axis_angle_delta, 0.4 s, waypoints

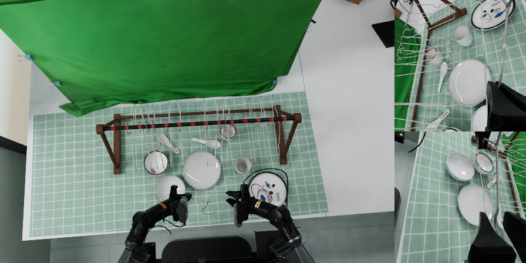R 216 -91 229, 36 68 -64, 87 -1 49, 25. L 229 73 211, 35 -69 -63, -87 1 -49, 2. Camera 165 41 1524, 24 -2 -97, -7 -100 0

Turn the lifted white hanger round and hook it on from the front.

right position: -0.9 -2.7 2.1; rotation: -0.97 -0.04 0.23 1.5; gripper: 2.6
left gripper: 0.0
